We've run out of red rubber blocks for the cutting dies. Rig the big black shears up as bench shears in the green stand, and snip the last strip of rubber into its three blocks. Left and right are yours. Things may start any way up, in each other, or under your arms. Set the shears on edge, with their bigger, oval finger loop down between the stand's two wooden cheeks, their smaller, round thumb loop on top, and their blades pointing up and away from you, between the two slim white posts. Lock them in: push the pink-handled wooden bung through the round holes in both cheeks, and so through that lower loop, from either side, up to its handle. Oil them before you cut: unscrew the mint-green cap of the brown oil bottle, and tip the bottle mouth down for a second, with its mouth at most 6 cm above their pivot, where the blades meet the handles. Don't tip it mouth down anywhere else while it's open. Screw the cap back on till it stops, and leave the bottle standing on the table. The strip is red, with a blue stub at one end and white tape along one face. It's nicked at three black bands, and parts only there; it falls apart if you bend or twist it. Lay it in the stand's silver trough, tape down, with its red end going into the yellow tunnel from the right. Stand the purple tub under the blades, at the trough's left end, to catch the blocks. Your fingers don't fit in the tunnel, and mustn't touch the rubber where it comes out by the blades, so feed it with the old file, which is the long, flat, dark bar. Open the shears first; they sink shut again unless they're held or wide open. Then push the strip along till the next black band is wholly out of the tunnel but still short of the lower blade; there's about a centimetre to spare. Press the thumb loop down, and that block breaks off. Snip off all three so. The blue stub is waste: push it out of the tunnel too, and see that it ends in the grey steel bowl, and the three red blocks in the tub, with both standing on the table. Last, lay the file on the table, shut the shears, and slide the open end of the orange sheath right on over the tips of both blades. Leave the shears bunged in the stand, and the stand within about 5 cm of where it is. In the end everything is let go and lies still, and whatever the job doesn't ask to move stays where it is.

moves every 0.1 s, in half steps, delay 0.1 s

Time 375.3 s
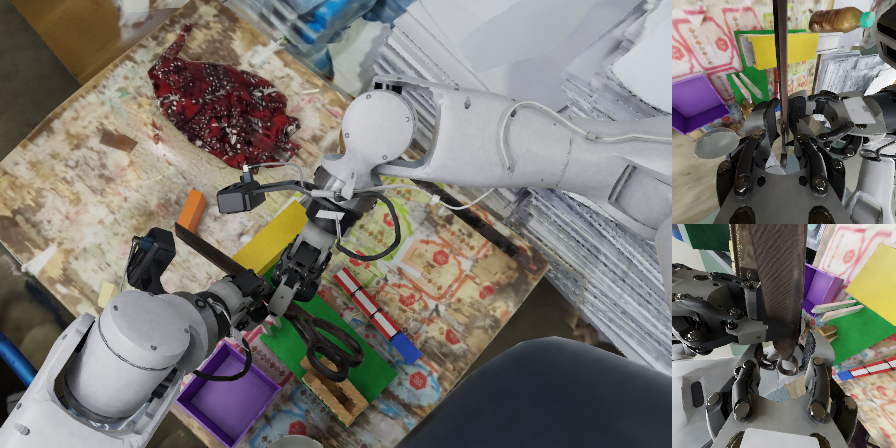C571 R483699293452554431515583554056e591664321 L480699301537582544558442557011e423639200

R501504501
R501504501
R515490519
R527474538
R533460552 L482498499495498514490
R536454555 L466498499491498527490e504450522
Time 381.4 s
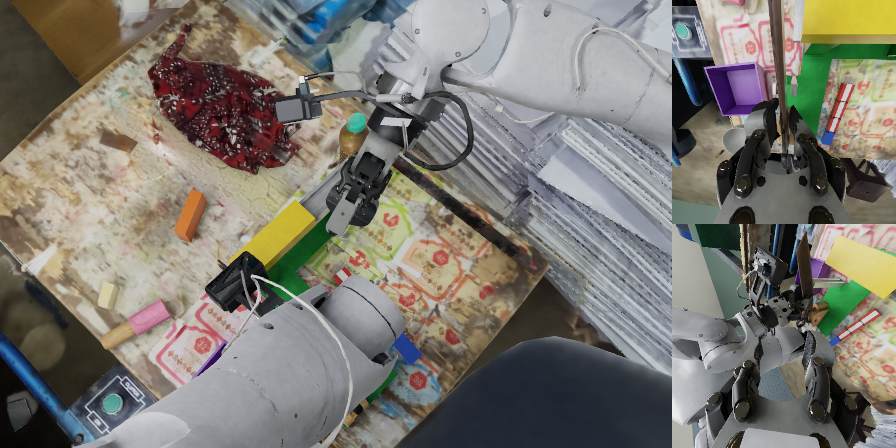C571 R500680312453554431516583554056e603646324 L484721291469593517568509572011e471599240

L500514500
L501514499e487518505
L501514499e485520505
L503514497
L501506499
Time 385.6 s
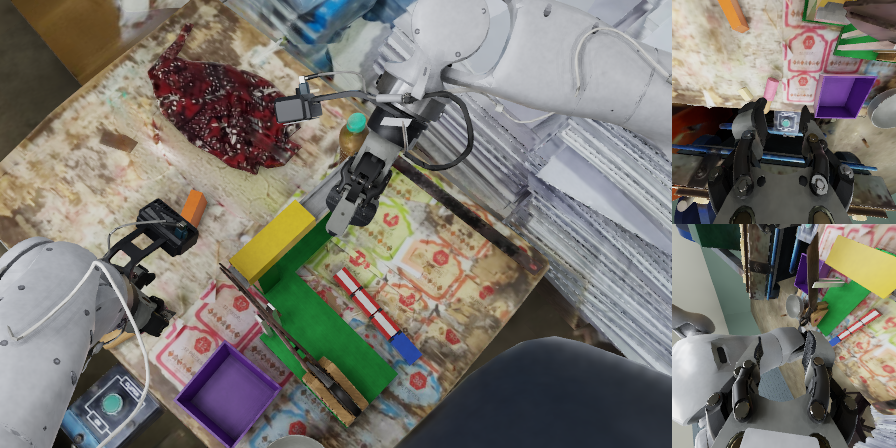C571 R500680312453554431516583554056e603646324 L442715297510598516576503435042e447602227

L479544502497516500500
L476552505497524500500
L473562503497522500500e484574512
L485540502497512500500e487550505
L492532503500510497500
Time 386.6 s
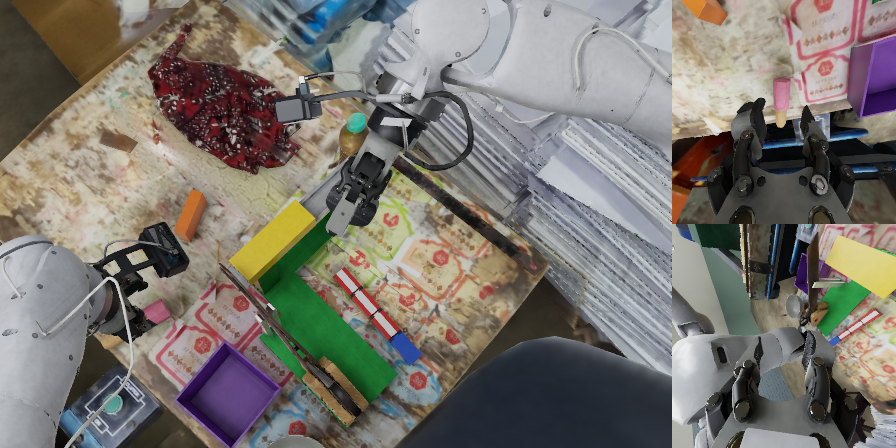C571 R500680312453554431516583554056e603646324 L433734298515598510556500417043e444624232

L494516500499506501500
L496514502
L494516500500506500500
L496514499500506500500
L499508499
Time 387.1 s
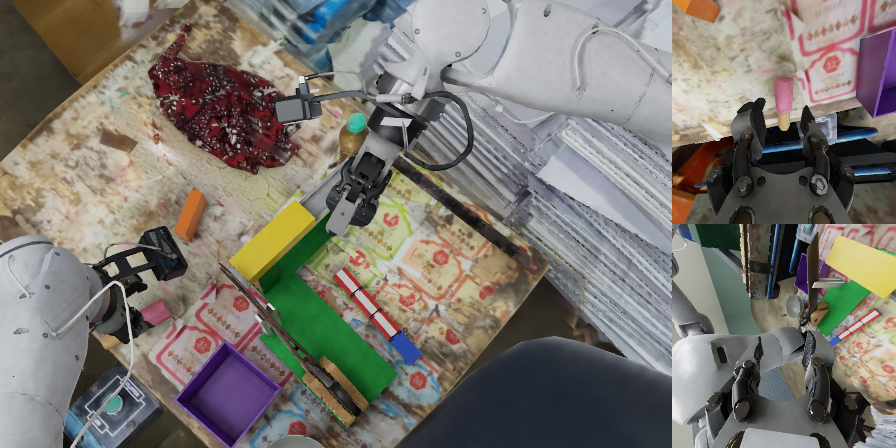C571 R500680312453554431516583554056e603646324 L432737298515598509552500415043e445629233

hold
hold
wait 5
L506520503500498500506
L513536504500498500506
L514532502
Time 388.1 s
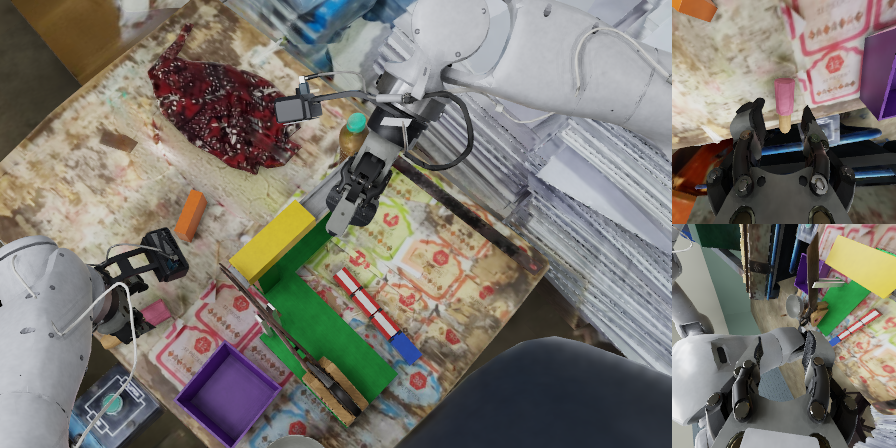C571 R500680312453554431516583554056e603646324 L432739299515598509552500415045e445631233

L510524504
L506522505
L510524504
L506516503
L503512503
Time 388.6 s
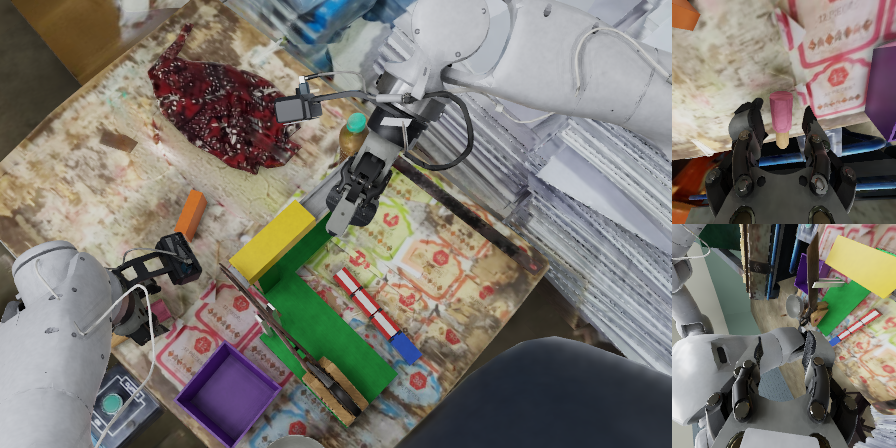C571 R500680312453554431516583554056e603646324 L435746299515598508552499415049e447637235

L502512504
L504514504
L506514503
L506514503
L503512503
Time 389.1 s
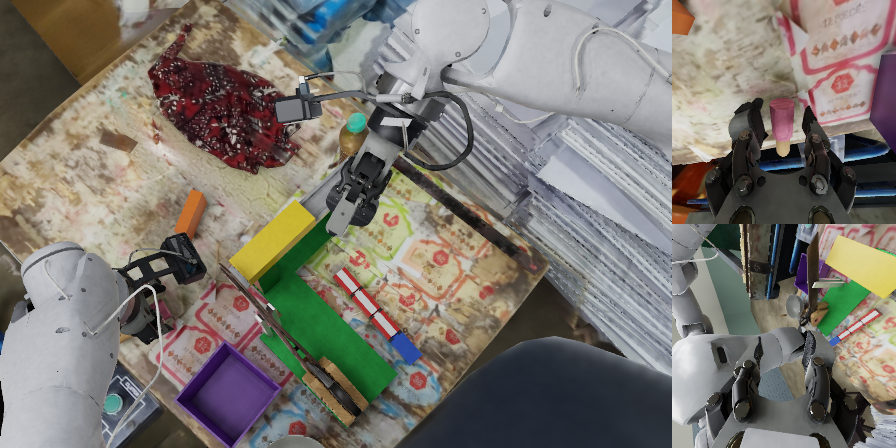C571 R500680312453554431516583554056e603646324 L436749300515598509552499415049e449640235

L501506501500500500460
L500502500500500500460
L500500500500500500462
L500500500500500500468
L500500500500500500468
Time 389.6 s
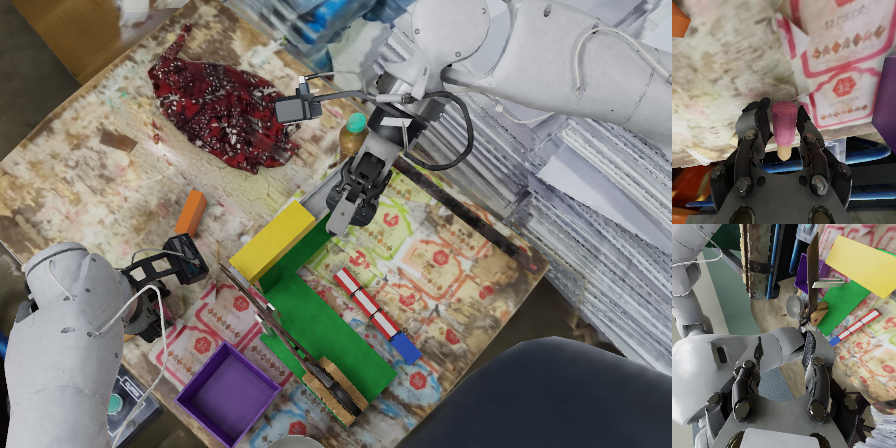C571 R500680312453554431516583554056e603646324 L436750300515598509552499415032e449641235

L500500500500500500468
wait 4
R514498523513498509500 L490474491
R526498546526496519500 L479450481
R531494558529496521500 L472428483
R529492554528496520505 L480424487
R519494536519498512500 L490448493
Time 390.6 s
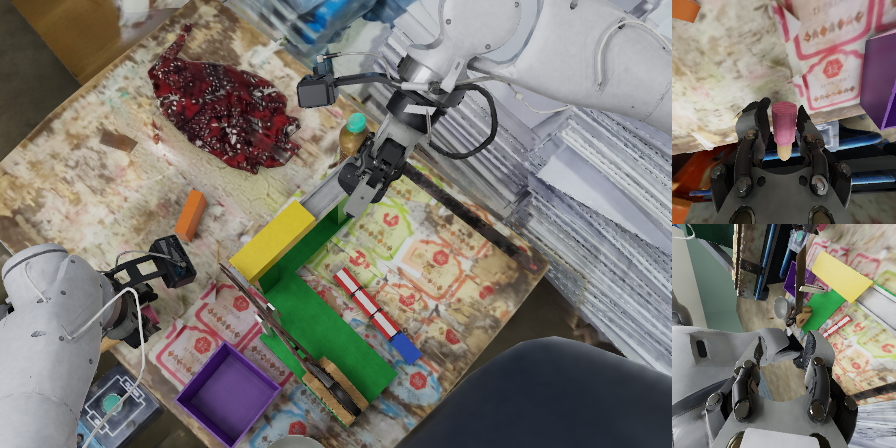C571 R505680320449559438504574567057e608645323 L433741297515598508552499415032e445631233

R517494532516500512505 L499446499
R518496533519498515500 L508436497499498499490
R522498539520498513500 L509422502
R520502537520498513500e525484490 L510422504
R519504536519500515500e526486489 L514424502
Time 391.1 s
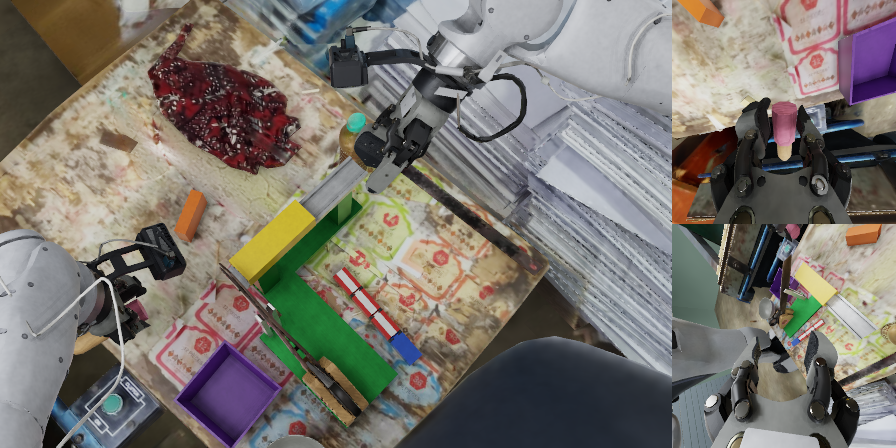C571 R509680328443563446496563578062e613644321 L434728296515599508553498415032e444619231

R521510536519500512500 L514422502500498500490
R514508521510500507500 L509450502e495468482
R512516522512502508505 L516454504e495470482
R514524532518502516505 L531446499501498499490
R518526530515502514500 L533442503
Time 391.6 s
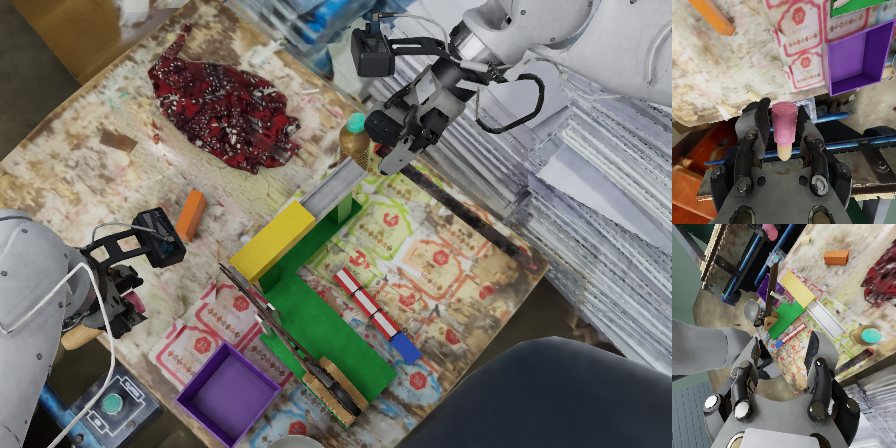C571 R513682336435562456488548587065e619642319 L438712296515599507554498416032e444607227

R516536530515506514500 L538448503501496499490
R511544535519508518500 L552454502
R515542525513504512500 L545464501500498500490
R514552521509506511505 L551476501500498500490
R505562527512510516505 L564484499499496499490e510482495
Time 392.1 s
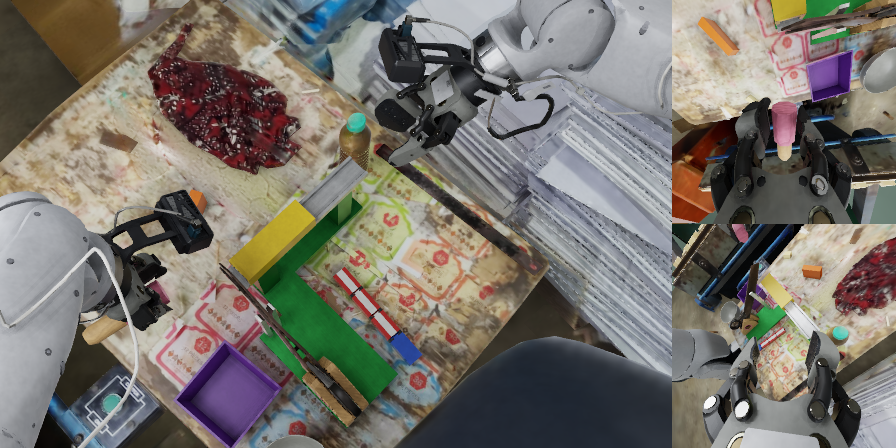C571 R515689344425558468486532593067e624644315 L448701296516598508556497417032e449597226

R511568524511510515500 L568486500497496497490e507486495
R511568521509510514500 L572490501
R508570521509510514500 L574494500499496499490
R508576521508510515500 L579496497499496499490
R506552511503506508500 L548496498e504496501
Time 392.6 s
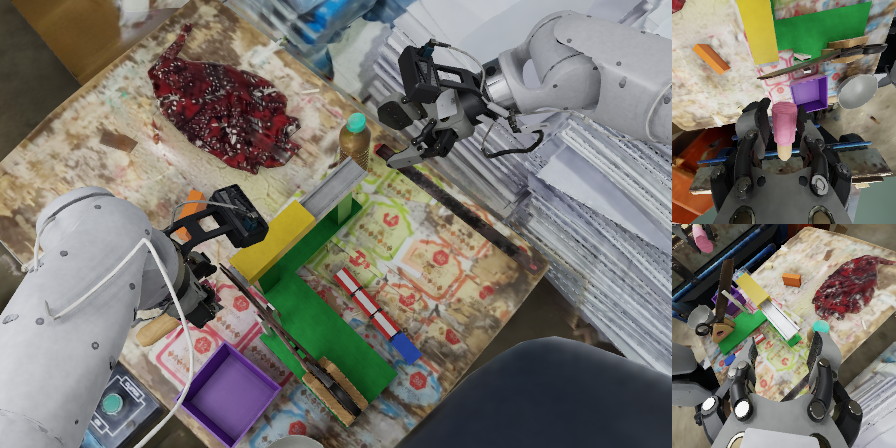C571 R516703351414547482490519598071e626647313 L465699296517598507560495420032e453593226

R505554510505508507505 L548498498499498499490e501500501
R500558521511510515505 L562500500499494499490
R504576520509510517500 L582500496497496497490
R505556510503506508500 L551496498
R503554511505506507500 L550496499
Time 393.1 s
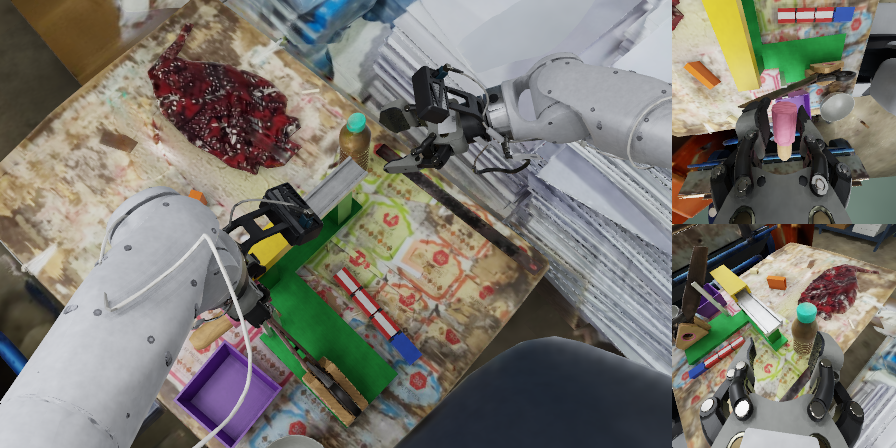C571 R516716355408537491495511599075e623653313 L480699295518598506562493422032e457592228

R500558521509510514500 L562498500499496499490
R504576520511510515500 L582498496497496497490e516502512
R502556507506506508500 L549498496e505504507
R502556510505506510505 L554500498500498497490
R501560520509510517505 L564504499499496499490
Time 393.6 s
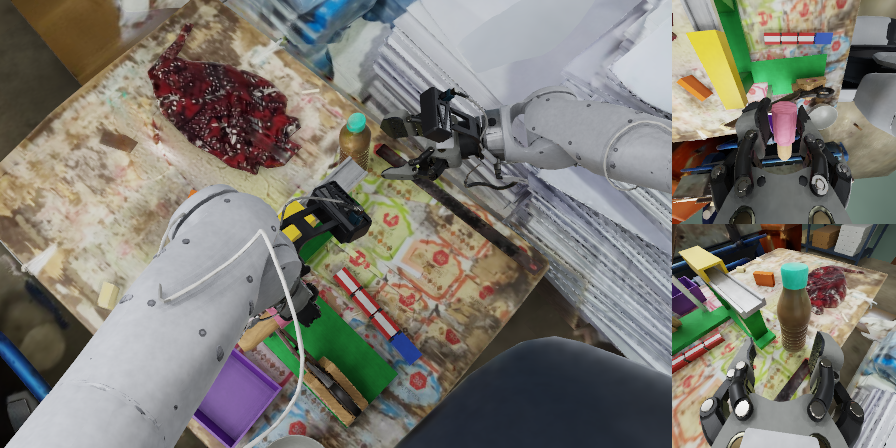C571 R517727359404528499500504600075e619660314 L492699295518598505564492424032e460592230

R502580521511512515500e444578484 L578504495497496497490
R500554506505506507500e464552486 L573514497
R497522503 L571522497499496499490e512526522
R497500503 L558522496e501530520
L551534495
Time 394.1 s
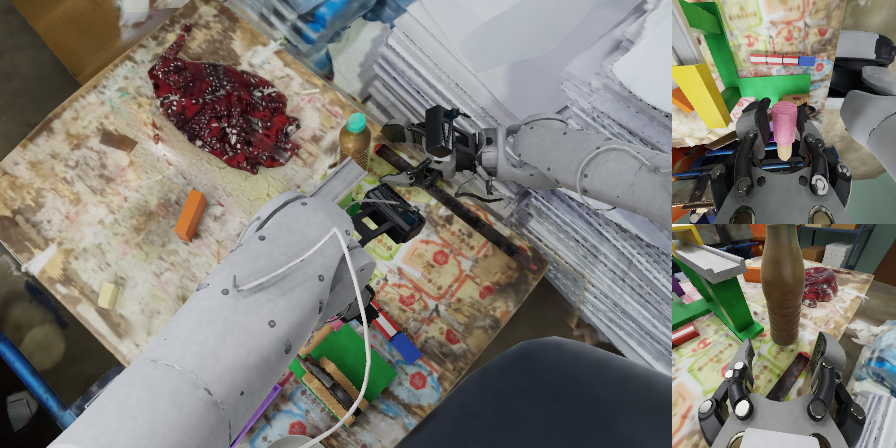C571 R517738363402518506506498600080e610672312 L509702295519598505568491427032e466595235

L547548499499498499490
L538544497
L527550497e491552522
L518562501499498499490e483566522
L527568495497498494490
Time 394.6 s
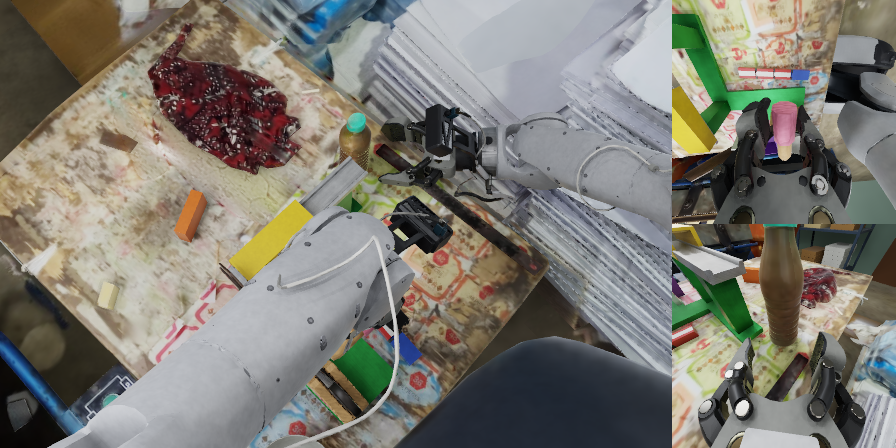C571 R517738363402518507506498600080e610672312 L518714295519598505569491428032e468604241

L521568498
L514572497
L510570498499498501490e491574513
L507548498e482566505
L514538497
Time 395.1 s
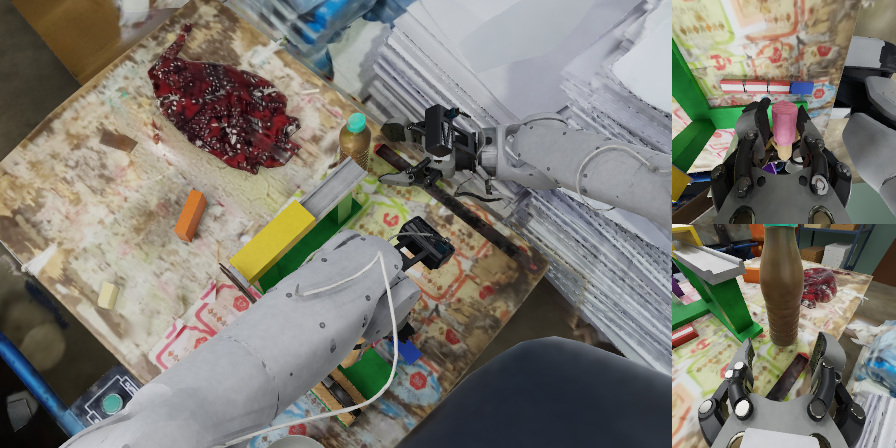C571 R517738363402518507506498600080e610672312 L521730295519598504569490428032e467619245

L510534501
L507534501
L506528500e489544498
L503524500e483544495
L507518498
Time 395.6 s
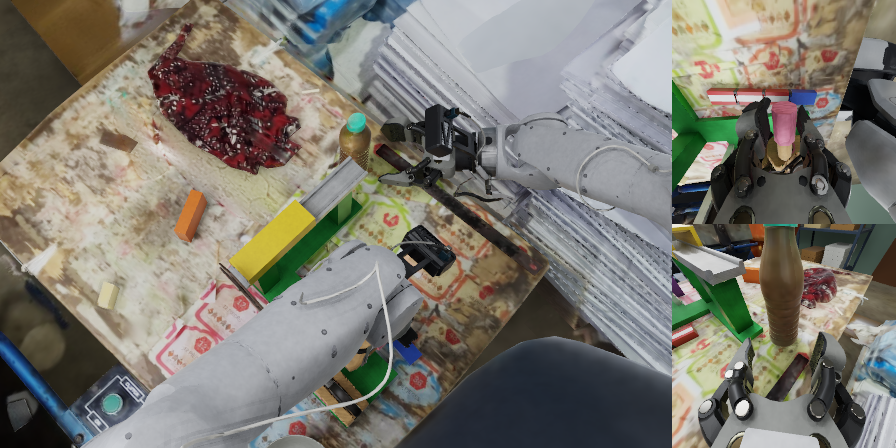C571 R517738363402518507506498600080e610672312 L523738295519598504569490428032e467628246

L504514501
L501512501
L503514500e491528495
L503514500e490532493
L506510500
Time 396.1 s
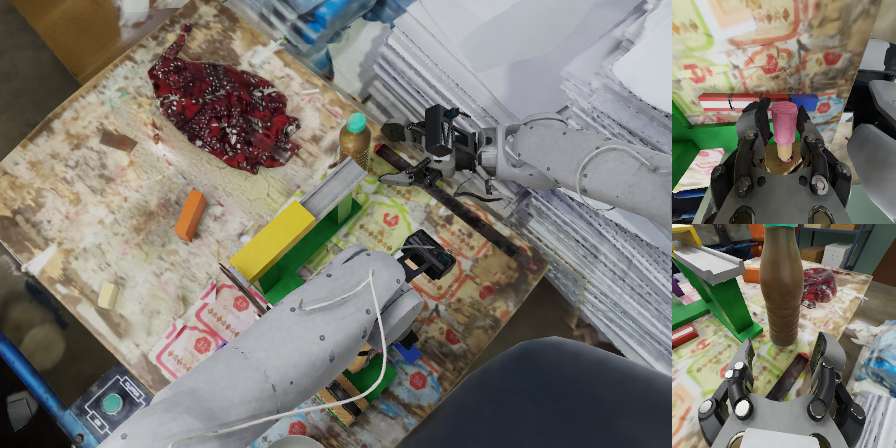C571 R517738363402518507506498600080e610672312 L524742294519598504569489428032e466634245

hold
hold
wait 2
L496498496500498500490
L491500492
L492500490
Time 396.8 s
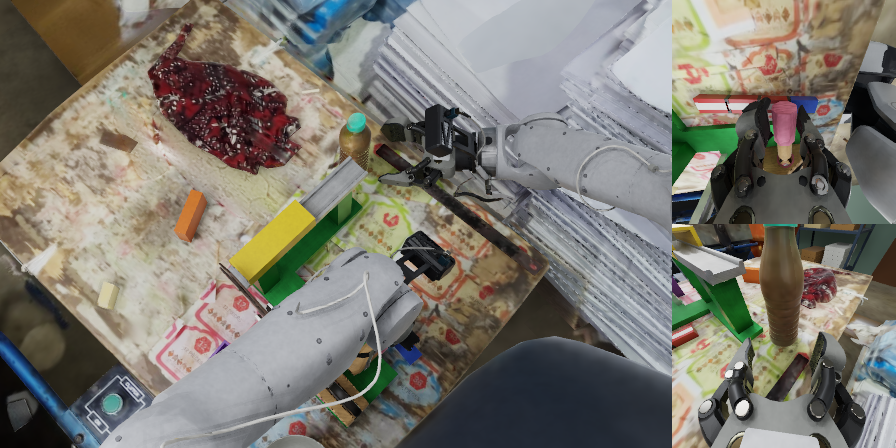C571 R517738363402518507506498600080e610672312 L524743294520598504570489429032e464637245

L491500492e480510490
L488500489e475512488
L494500489
L495498487
L494498489
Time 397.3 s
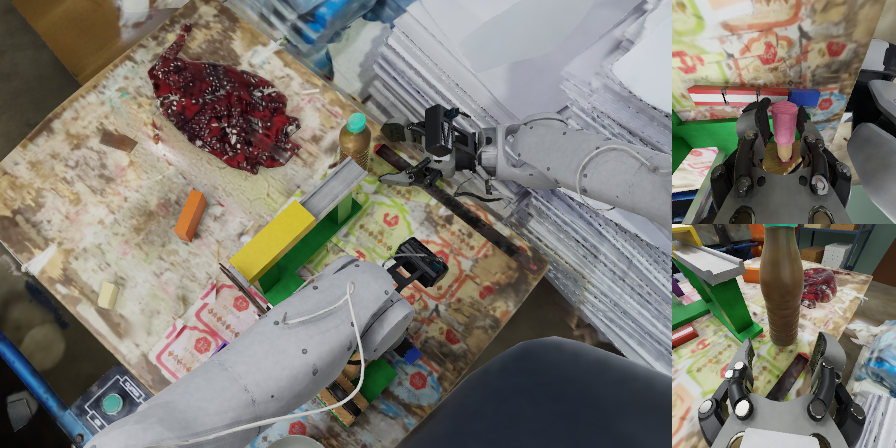C571 R517738363402518507506498600080e610672312 L522743292520598504570489429032e460638243

L491498492
L490500493e483508489
L488502489501500499490e478510488
L491502489
L491500489
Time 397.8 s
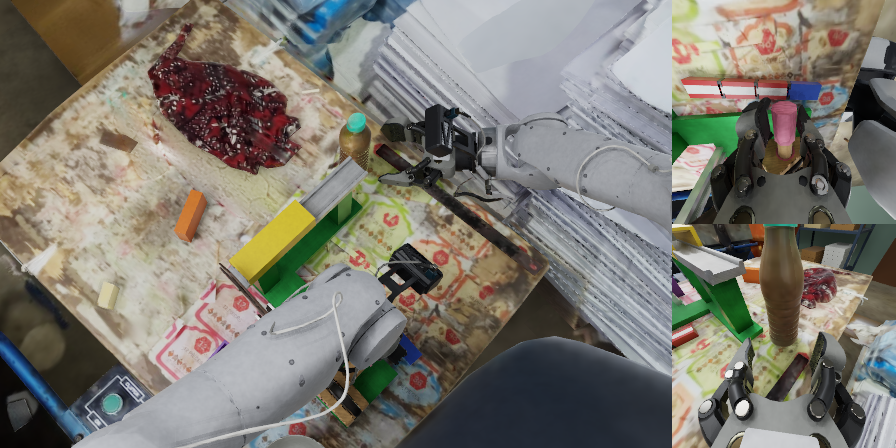C571 R517738363402518507506498600080e610672312 L520743290521598505570489429032e457639241

L491500489
L490502491
L490502491
L490500488
L490500488
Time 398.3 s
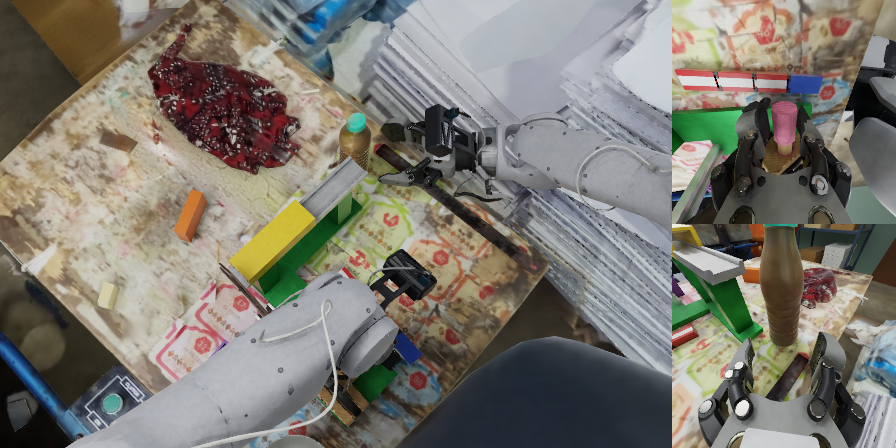C571 R517738363402518507506498600080e610672312 L518743288521598505570489429032e455638240

L488500489
L488502486
L490502488
L487502485
L485502484
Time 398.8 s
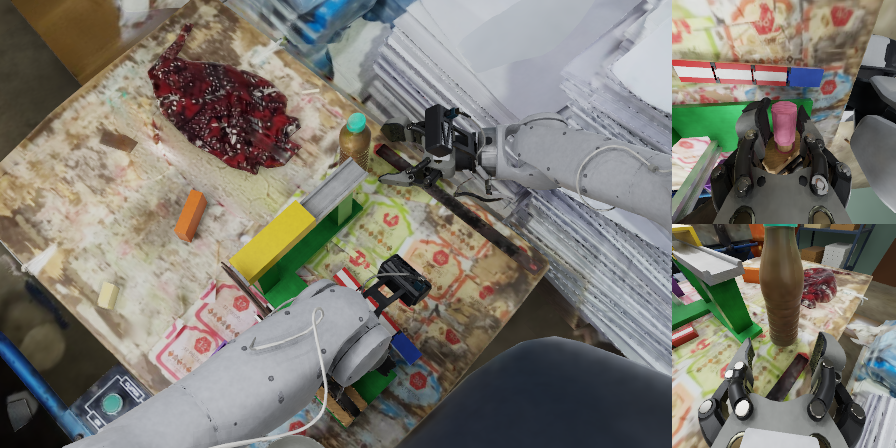C571 R517738363402518507506498600080e610672312 L516743286521598506570489429032e452637238

L488502489
L490502491
L491502489
L488502486497502503490
L500500500500500500490
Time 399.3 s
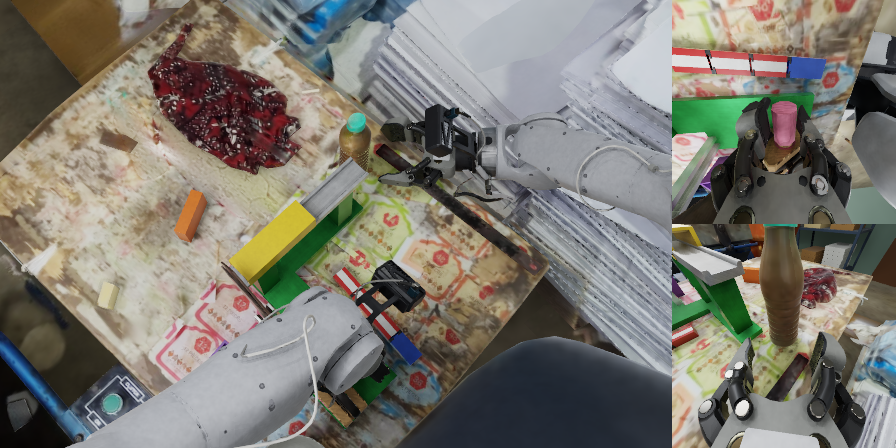C571 R517738363402518507506498600080e610672312 L514743284521598506570489429032e450637237

L500500500
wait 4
L501502499499502501490
L500502497497504503490
L501502496496504504490
L498504496496504504490
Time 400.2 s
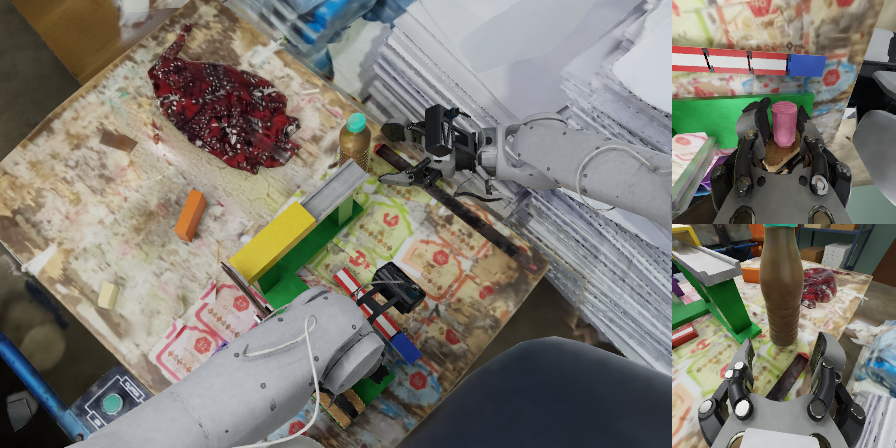C571 R517738363402518507506498600080e610672312 L514743284520598504569489428032e451636237

L498502496
L496500496
L494500495
L493500493
L493500493
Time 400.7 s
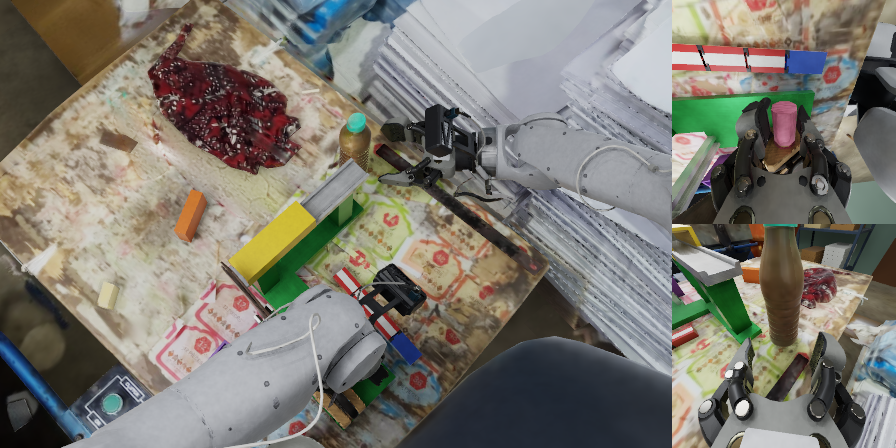C571 R517738363402518507506498600080e610672312 L513743283519598503568489428032e451636238

L494500495
L494500495
L493500493
L494500495
L494502495
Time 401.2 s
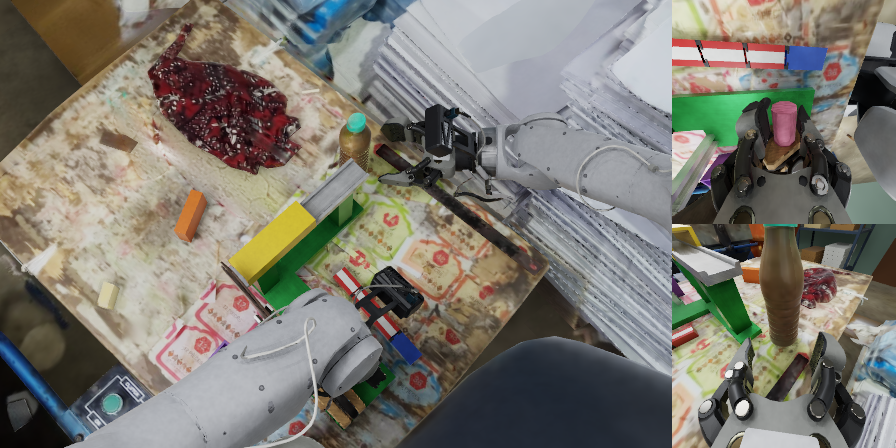C571 R517738363402518507506498600080e610672312 L513743282520598504568489428032e450636237

L500500500500500500490
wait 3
R480504501 L499500499500500500518
R465506500 L499500499500500500518
R469502501 L500500500500500500516
R473500505
R476502508
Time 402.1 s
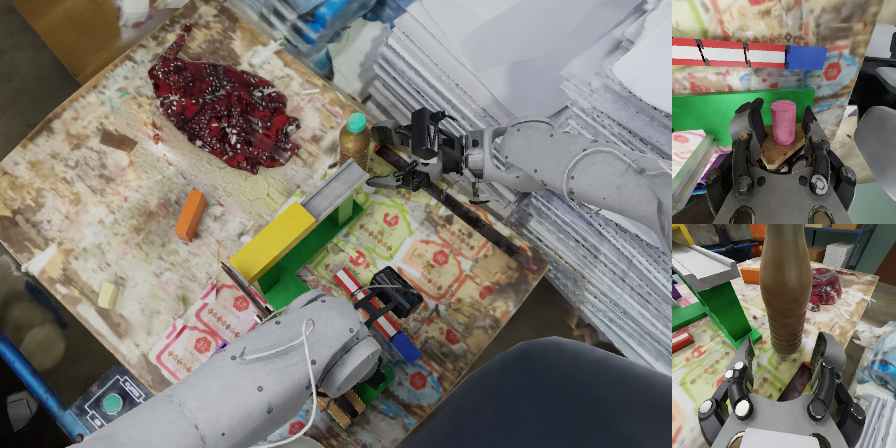C571 R512739362402518506506499600080e607673312 L513743282520598504568489428048e450636237

R473500505
R483498504
R487498505
R487500505
R485500505
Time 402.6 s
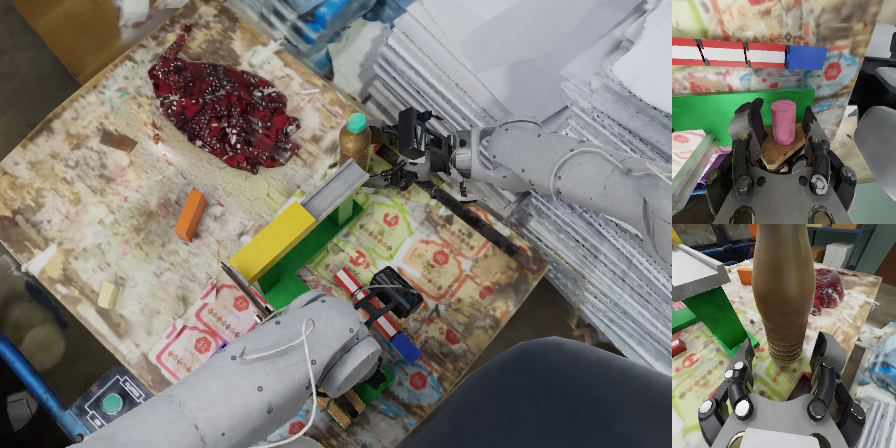C571 R507740363402518506506499600080e604675312 L513743282520598504568489428048e450636237

R485500505
R486498506
R487498505
R493498505500500500460
R499498504500500500460
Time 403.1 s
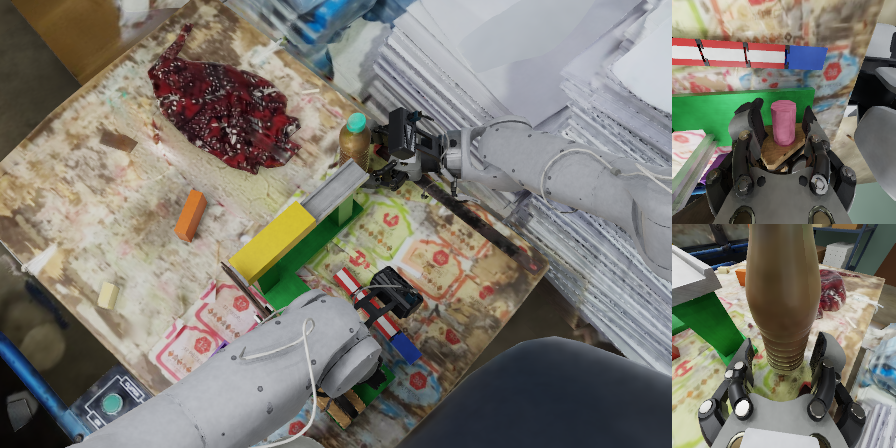C571 R504740363402518506506499600074e601676312 L513743282520598504568489428048e450636237

R502498504500500500460
R500498503500500500460
R500498503500500500460
R500498503500500500460
hold
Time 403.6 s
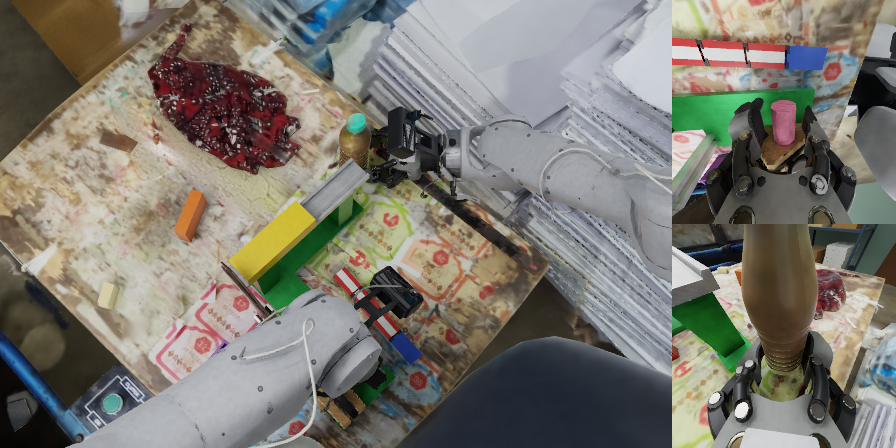C571 R504740363402518506506499600052e601676312 L513743282520598504568489428048e450635237

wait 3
L504472504
L509442508
L509448511
R506472508 L499448510503494497500
R514446518 L492438506505488494500
R509418522506500500490 L481428509509478490500e446480456
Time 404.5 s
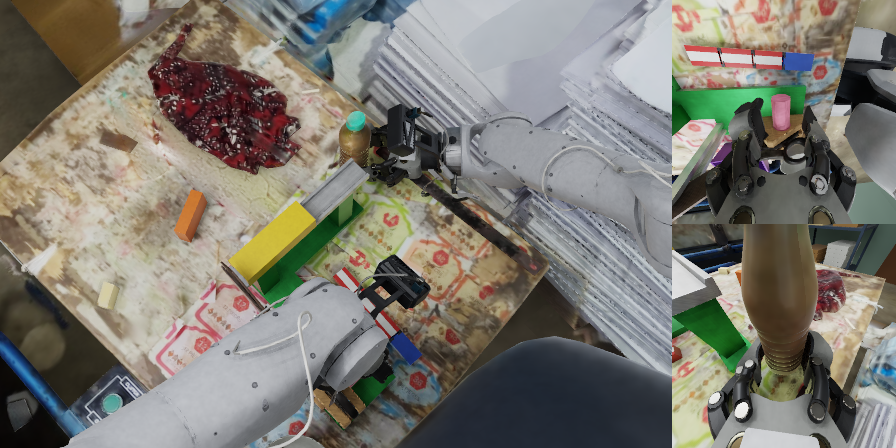C571 R504737364402519506506499600052e603674313 L514732284521598505570489429048e448630235

R504412517511498497490 L473430505512474487500e437490442
R490394508517496496490 L468434503512470484500
R483386506522496493490 L468434503513470482500
R477390493524496492490 L466432504513470482500
R475398480524494492490 L466432501513470482500
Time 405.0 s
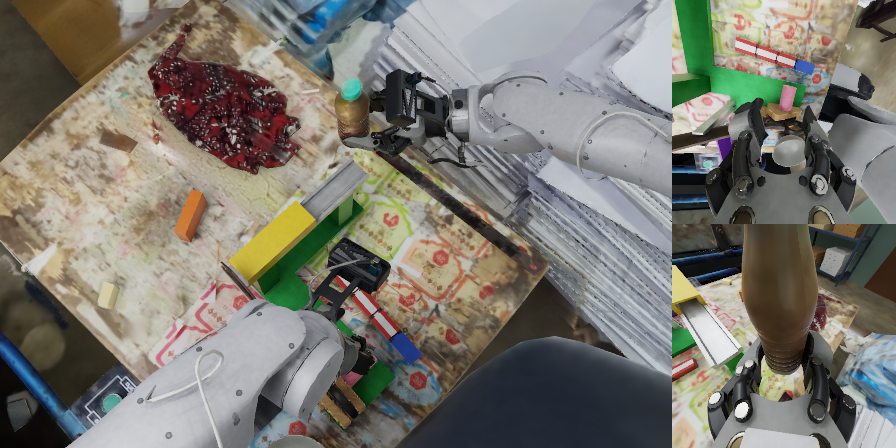C571 R502715366403524506503487599052e614662315 L507715286529593522584486447048e434627222

R477426457524492492490 L468436503514470485500
R476446446525494490490e531482490 L469440501512472487500
R484472453517496494490e522492491 L480458501509482490500e475510453
R484486447514494494490 L482462502508484491500e480514457
R484502437518494489490 L482462499508482488500
